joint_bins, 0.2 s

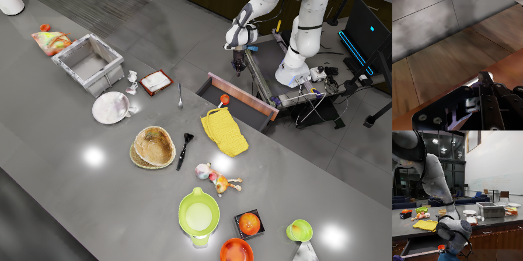R joints -16 9 -14 -159 53 143 -99, 286 -100 -48, 7 47 -88, -33 84 42, 0. Camera 809 853 1235, -11 -44 -89, -96 26 -2

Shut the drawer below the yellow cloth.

126 147 136 137 147 133 114 1
